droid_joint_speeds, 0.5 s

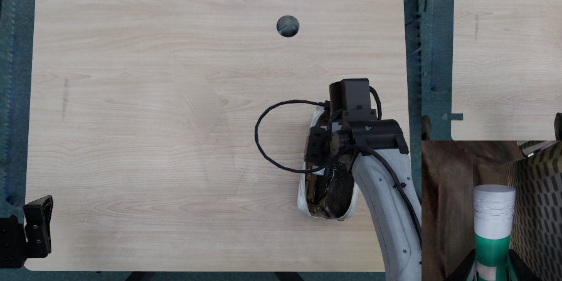R joints 3 112 80 -58 -1 14, 356 -212 48, 0 1 -100, -20 -98 -1, 24. L joints 13 76 98 -85 6 10, 269 274 312, 47 0 -88, 2 -100 1, 98. Camera 300 3 860, 10 1 -100, 0 -100 -1

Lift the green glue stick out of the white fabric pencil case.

[0.00, -0.01, 0.03, -0.01, 0.01, 0.00, 1.00, 0.00, 0.00, 0.00, 0.00, 0.00, 0.00, 0.00]
